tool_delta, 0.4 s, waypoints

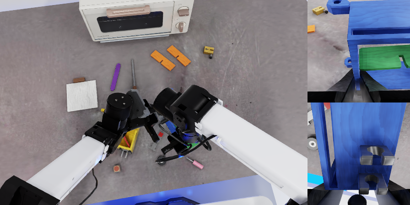R 104 654 120, 14 99 -9, 85 -7 52, 37. L 23 691 228, 76 49 42, 48 0 -88, 6. Camera 764, 0 94 34, 100 0 0

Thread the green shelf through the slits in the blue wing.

R507499502501504505488 L502504501498501501494
